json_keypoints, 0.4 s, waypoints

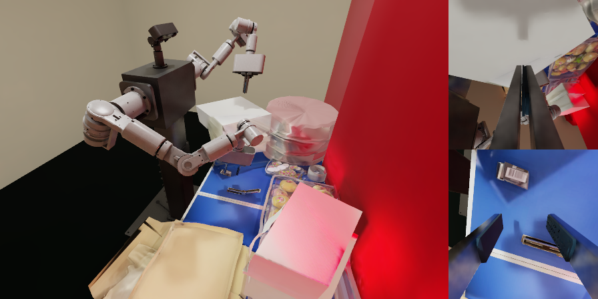R 374 -64 87, -20 18 -96, 95 27 -15, 54. L 344 233 404, 4 -50 -87, 100 -5 8, 0. Camera 634 -874 803, -29 77 -56, 94 35 0
{"right": {"points": [398.7, -85.6, 202.2, 339.2, -74.4, 92.2, 409.4, -54.3, 81.1]}, "left": {"points": [339.0, 292.4, 508.4, 354.3, 232.3, 405.2, 334.4, 233.4, 403.6]}}

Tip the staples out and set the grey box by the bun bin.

{"right": {"points": [382.6, -55.9, 189.2, 317.7, -57.6, 81.6, 353.8, 7.6, 84.7]}, "left": {"points": [338.8, 292.4, 508.3, 354.2, 232.3, 405.1, 334.3, 233.3, 403.5]}}
